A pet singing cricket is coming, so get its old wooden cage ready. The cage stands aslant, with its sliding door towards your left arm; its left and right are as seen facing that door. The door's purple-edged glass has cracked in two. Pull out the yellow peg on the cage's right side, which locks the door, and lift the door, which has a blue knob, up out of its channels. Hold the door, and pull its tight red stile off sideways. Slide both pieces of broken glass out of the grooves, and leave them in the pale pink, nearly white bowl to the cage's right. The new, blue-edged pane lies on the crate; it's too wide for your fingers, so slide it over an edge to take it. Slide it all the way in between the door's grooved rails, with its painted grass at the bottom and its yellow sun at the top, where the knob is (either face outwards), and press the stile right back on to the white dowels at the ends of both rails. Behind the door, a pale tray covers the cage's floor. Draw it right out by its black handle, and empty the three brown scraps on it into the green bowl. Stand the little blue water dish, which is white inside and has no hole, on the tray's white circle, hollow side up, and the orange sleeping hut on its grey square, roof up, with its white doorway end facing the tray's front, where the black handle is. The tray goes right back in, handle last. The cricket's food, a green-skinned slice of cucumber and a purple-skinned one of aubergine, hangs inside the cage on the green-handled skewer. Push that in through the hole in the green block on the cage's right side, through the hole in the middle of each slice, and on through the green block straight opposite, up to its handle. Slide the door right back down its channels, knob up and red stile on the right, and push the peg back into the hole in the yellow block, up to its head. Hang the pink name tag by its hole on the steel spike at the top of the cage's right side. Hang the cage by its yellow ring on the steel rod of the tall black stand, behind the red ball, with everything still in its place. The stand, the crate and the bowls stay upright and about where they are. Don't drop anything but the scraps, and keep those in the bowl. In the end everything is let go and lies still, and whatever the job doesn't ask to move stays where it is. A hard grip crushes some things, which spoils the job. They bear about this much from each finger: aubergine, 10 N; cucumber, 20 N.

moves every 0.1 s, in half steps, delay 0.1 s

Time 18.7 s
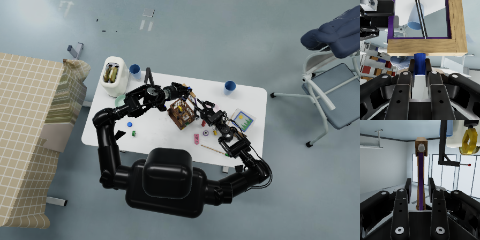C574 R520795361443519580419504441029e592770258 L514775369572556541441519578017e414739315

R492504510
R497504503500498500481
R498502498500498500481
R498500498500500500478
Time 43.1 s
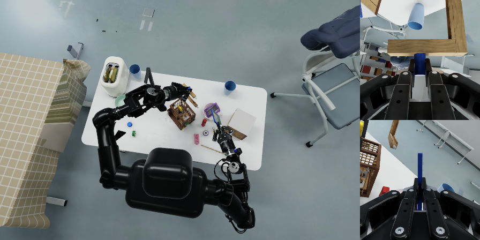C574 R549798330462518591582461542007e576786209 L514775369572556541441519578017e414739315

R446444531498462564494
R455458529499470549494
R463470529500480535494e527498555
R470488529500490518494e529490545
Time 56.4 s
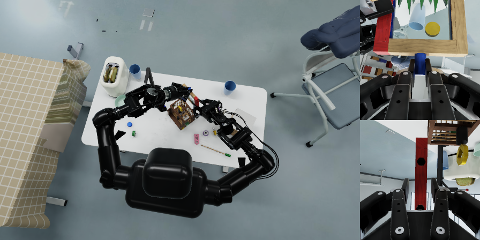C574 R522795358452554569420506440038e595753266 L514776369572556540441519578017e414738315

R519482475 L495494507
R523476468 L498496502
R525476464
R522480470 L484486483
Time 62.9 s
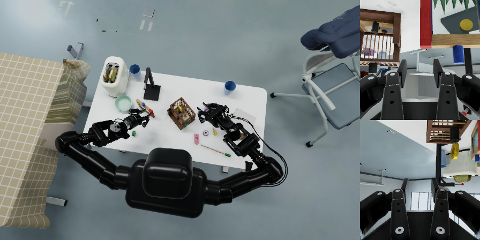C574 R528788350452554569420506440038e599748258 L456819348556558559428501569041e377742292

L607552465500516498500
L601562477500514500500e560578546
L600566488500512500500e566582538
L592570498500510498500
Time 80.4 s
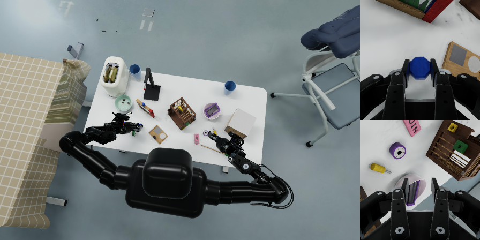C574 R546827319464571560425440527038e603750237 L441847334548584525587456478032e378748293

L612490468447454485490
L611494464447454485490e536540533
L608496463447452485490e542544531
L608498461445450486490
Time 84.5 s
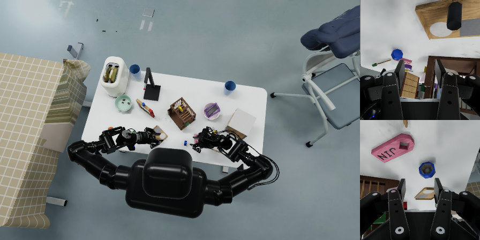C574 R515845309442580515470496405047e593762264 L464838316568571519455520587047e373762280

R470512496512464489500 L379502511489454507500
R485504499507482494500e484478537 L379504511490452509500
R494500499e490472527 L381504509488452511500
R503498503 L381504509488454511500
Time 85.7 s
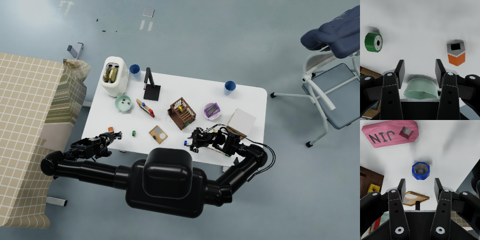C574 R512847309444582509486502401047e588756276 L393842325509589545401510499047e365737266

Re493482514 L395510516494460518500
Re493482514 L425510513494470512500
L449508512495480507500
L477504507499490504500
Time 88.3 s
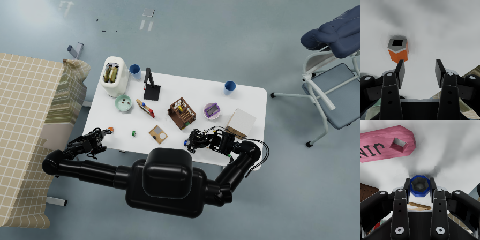C574 R508856309444582511483502401032e582759281 L376844328489590541403500474047e365738266

hold
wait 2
R500476500
R498450500498502502490
R484454510488520521490
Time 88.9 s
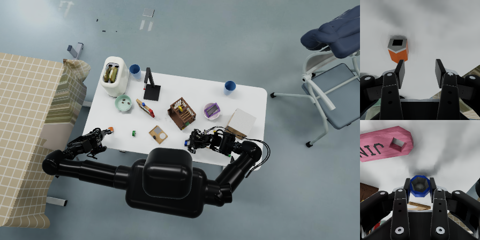C574 R508851309442581511480498402032e584759279 L376844328489590541403500474047e365738266

R474472512479536534490
R472492513472548539490
R466496512467554544490
R468502511463556545490
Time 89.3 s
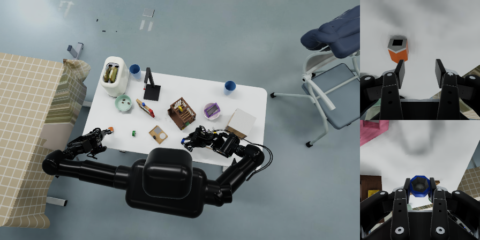C574 R502848311427566517456473415032e586764274 L376844328489590541403500474047e365738266

R468500511463554543490
R468500511460554540490
R465500510459556538490
R465500510457556536490
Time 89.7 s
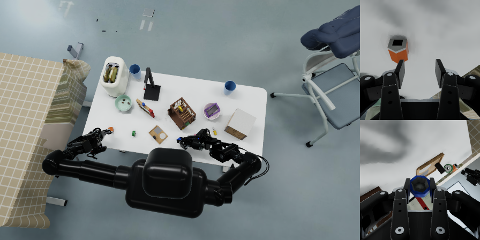C574 R494847314420548535441432456032e585776265 L376844328489590541403500474047e365738266

R464498506453554537490
R465498508450552534490
R465498508450550532490
R463496508448550532490
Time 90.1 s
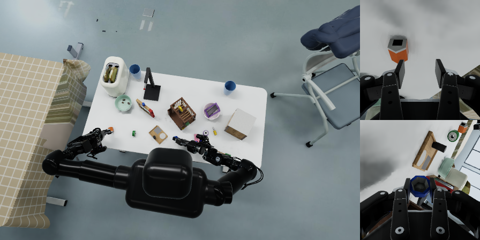C574 R489847316424544548450413501032e581784259 L376844328489590541403500474047e365738266

R463496508444548531490
R463494508442544532490
R463494510442542532490e462540470
R465496508441540530490e457538475
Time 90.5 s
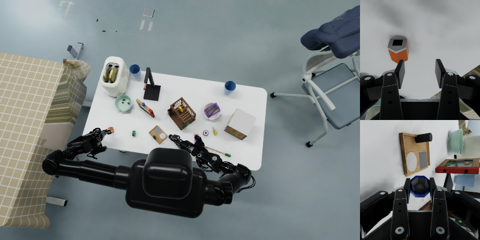C574 R482847318431550552479417552032e575791254 L376844328489590541403500474047e365738266

R465494508439540530490
R465492510438536533490
R465492510436532533490
R468496511434530534490
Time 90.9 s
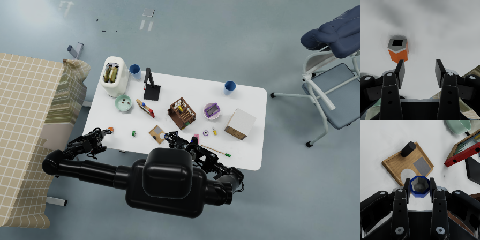C574 R475846320432558544513450586032e566797252 L376844328489590541403500474047e365738266

R468496511434528536490
R472502511444524531490
R477508509452518525490
R487524507473510514490e492494528
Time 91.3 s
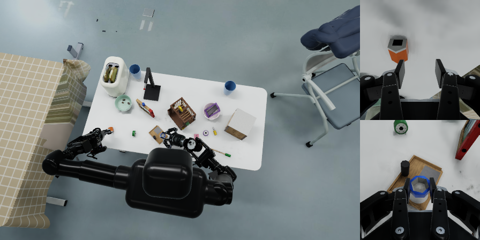C574 R469847321425558531535496593032e559799254 L376844328489590541403500474047e365738266

R495536507493504504490e506488527
R504528501
R502510500
hold
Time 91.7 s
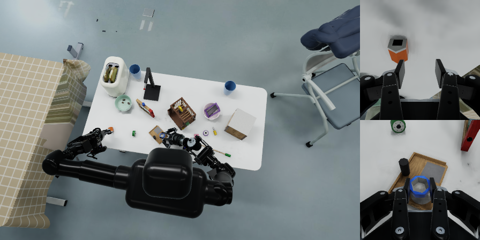C574 R469851322424557531537499593032e558799258 L376844328489590541403500474047e365738266

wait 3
R502512502500498500490
R505526503500496502490
R504524501
R502516500e506490519
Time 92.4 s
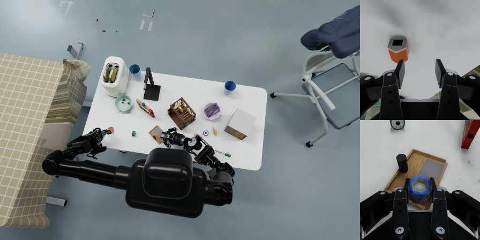C574 R469855323423557530536499593032e558798259 L376844328489590541403500474047e365738266

R498506498500500500514e511488520
R504506501499498496510
R502502500500500498507
hold
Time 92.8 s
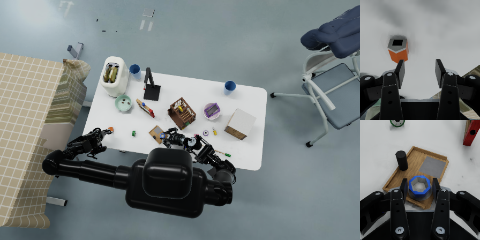C574 R469855323423557530536500593041e559797261 L376844328489590541403500474047e365738266

hold
hold
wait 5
L523508509
L545518516
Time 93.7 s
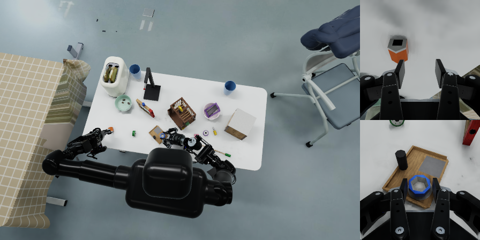C574 R469856322424557530536500593041e559797261 L377845329487590541404499474047e365742268

L555532524
L543540527
L521544522
L509544514
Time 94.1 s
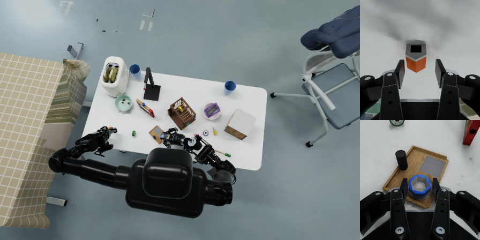C574 R469856322424557530536500593041e559797261 L384852333489590541403500474047e366749270

L502530508
L503516505
L501506506500500498487
L502504502500500498487
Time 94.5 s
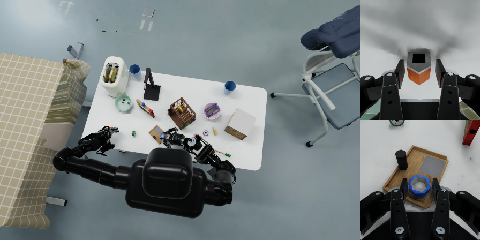C574 R469856322424557530536500593041e559797261 L383856334489591541403500474039e367754271

L502502502500500500475
L502500502500502500482
L502500502500502500488e502494510
L502500502500500500488e502494510
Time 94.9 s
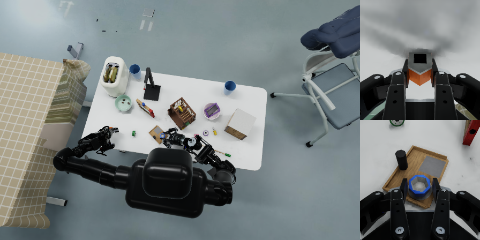C574 R469856322424557530536500593041e559797261 L384856334489590541403500474031e367754272

L502500502500500500488
hold
hold
hold
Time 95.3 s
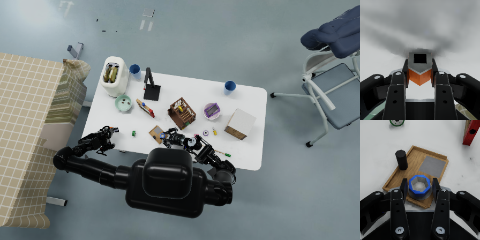C574 R469856322424557530536500593041e559797261 L384856334489590541403500474031e367753272

hold
R500474502 L502474500
R500448502 L506448501
R507436503506494499500 L537448510501512496490
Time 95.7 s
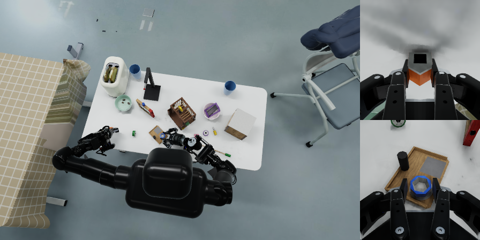C574 R469850322424558529535500594041e563795262 L386850333490591541403501476031e367751273

R515440503509490494500 L571462515500524492490
R542462497522472479513 L600474514500532492490
R566476491537454465513e568432548 L614478515502536491490
R582490492542448458508e570416554 L623482511500538490490
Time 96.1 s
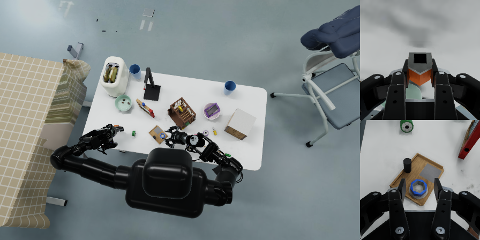C574 R477843320427565523515482597053e570788266 L403846335503591541400505495031e368750274

R585492493544444457500 L621484509500540492490
R585496495544444457500 L623486507503542495490
R584496497542446458500 L623488501503544495490
R584498499542446458500e532410532 L627488498503546497490
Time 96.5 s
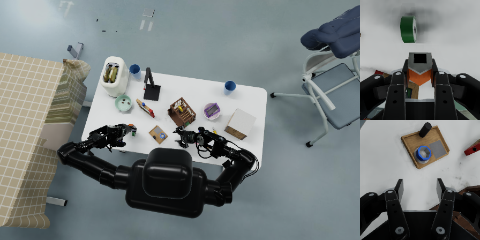C574 R496843318444580519461454580054e582770274 L430843335519591537405509529031e373756283

R584500501542446458500e527408529 L624490496504546499490e540520561
R587502505543444455500 L626496494505550503490e553516570
R585502503543444455500 L624496494508554506490
R584504501542446458500 L607508494508548506490
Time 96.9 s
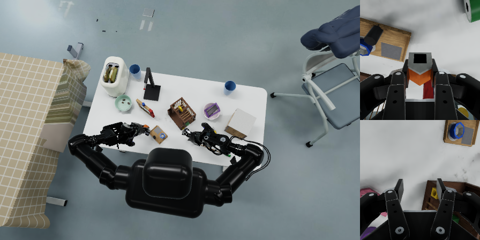C574 R512844318460588526424453544054e586758276 L451843333528591532419505558031e381760292

R584506501540446458500 L591518494508542508490
R583508504540446458500e511448502 L550532495505524505490e548502540
R583510506540446458500e506454501 L524538499502508500490e531494528
R584514510540448458500 L499524504
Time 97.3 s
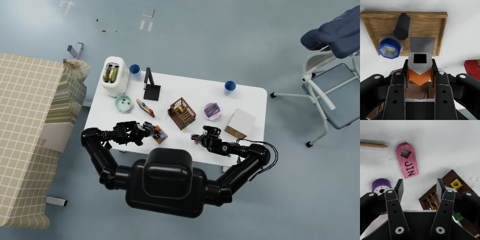C574 R532847320476587543403478490054e590749275 L463850331531591529431500572031e390764300

R580516510536452461500 L501506504
R561514507526466471500
R545510508518478480500 Le509480514
R524506505510488490500 Le509480514
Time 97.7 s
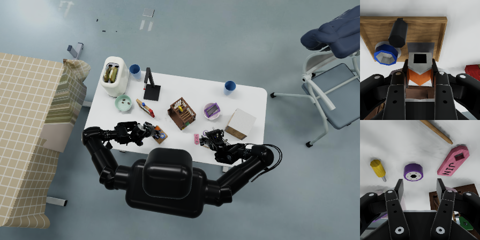C574 R542849321480582553406500466054e591746274 L463851331531591529430501572031e391763301

R511504502 L501496506
R502502502
R502500502
hold
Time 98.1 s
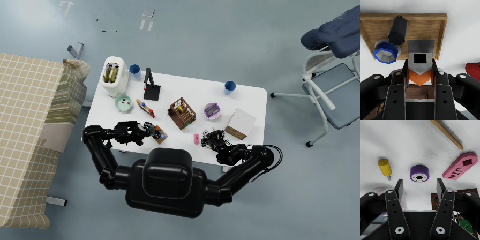C574 R543849321481582554406501465054e591746274 L463851332531590529431500572031e392761302

hold
hold
hold
hold
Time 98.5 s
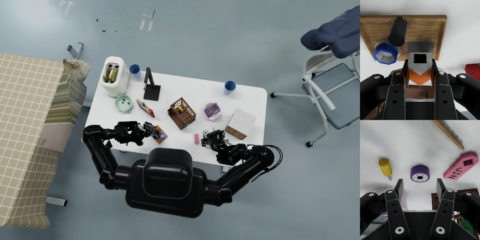C574 R544849321481582554406502465054e591746274 L463850332531590530431500572031e392762303

hold
L500512500
L500526500
L499524496
L499516494
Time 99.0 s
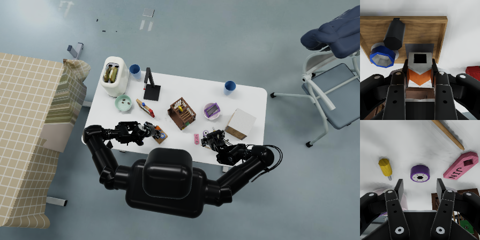C574 R544849321481582554406502465054e591746274 L463854332531590530431500572031e393762303

L500508498500500500514e508494508
L500506498498500500509e509490510
L502500502500500500505
L502498502
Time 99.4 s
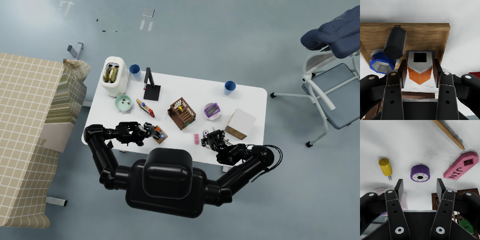C574 R544849321481582554406502465054e591746274 L463855332531590530430500572039e394762304

hold
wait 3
L498476498
L498452498
L498436502505500497500
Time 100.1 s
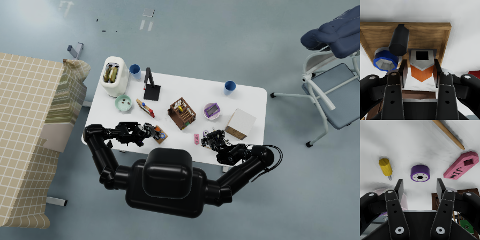C574 R544849321481582554406502465054e591746274 L463850331530591529430501572039e391760303

L495436497507500494500
L478448468522500479500
L465458444537500465500e412480422
L444508408530498462500e419508408
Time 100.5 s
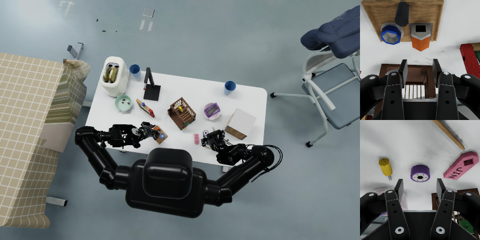C574 R544849321481582554406502465054e591746274 L460838325548574547431498573039e381757294

L445534410530498460500
L450552425517498476500
L461554447508498488500
L487526480505498493500
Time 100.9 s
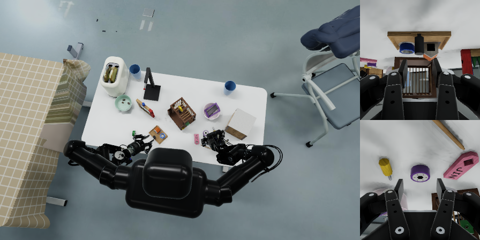C574 R544849321481582554406502465054e591746274 L452845313559557557431500572039e374761283

L494514491e496512484
Le495504489
hold
hold
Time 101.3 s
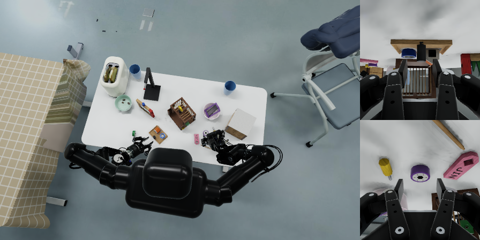C574 R544849321481582554406502465054e591746274 L452846313559557557430501572039e374764281

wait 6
L513514511
L526528525
L535526529
L533522527
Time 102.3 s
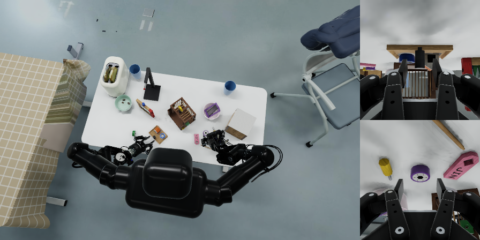C574 R544849321481582554406502465054e591746274 L455850316559558557430500572039e376767282

L522514517e509524494
L515506511e501516487
L504504501500500500481
L504502499500502500481
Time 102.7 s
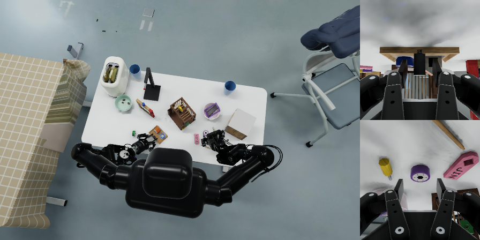C574 R544849321481582554406502465054e591746274 L458852319559557557431500572027e378770282

L504500499500500500475
L502500500500500500485
L504500499500500498491
L504500499500500498491e496504491
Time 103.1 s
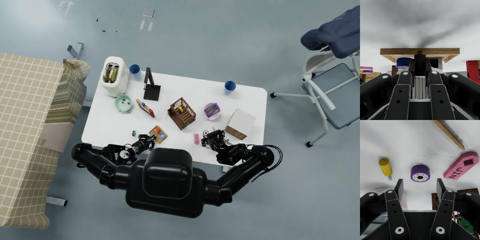C574 R544849321481582554406502465054e591746274 L458852319559557557431500572016e378771282

L502500500500500500491e496504491
hold
hold
L502482502
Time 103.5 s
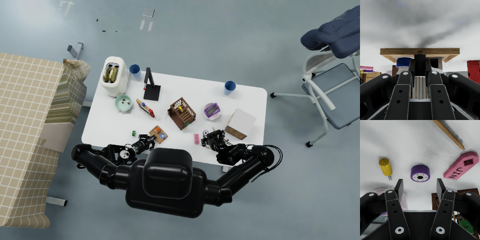C574 R544849321481582554406502465054e591746274 L458852319559557557431500572016e378770282

L503466503
L520468524502506500490
L536480539502510500490
L548486550502512500490
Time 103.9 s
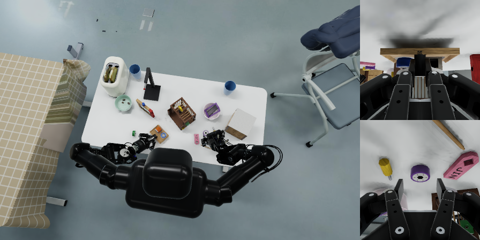C574 R544849321481582554406502465054e591746274 L463848322562558553435501576016e379769284

L555490553502512500490e524514525
L550494550502510500490e527520520
L544500541
L536504533
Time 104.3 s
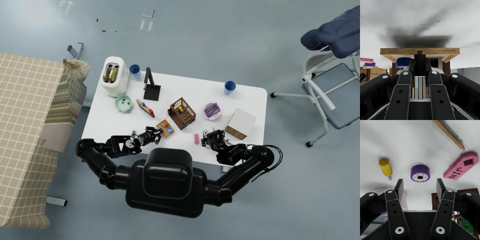C574 R544849321481582554406502465054e591746274 L471848330564558550439500579016e383771288

L535504527
L520502518
L508498508
L501498504
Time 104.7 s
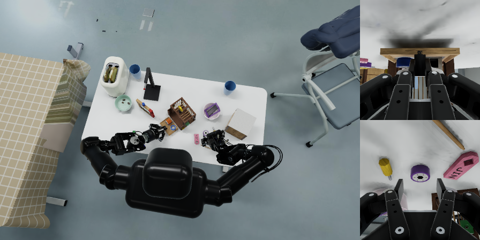C574 R544849321481582554406502465054e591746274 L475849333565558550439500579016e386774291

hold
hold
hold
hold
hold
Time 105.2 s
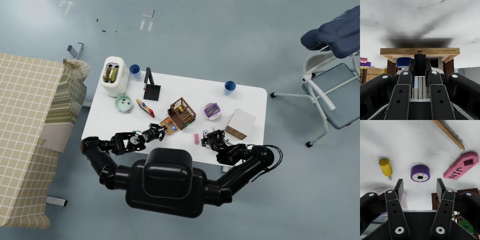C574 R544849321481582554406502465054e591746274 L476848334565558550439500579016e387774291

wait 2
L505500503
L508500508502500502490
L515498513
L518496516
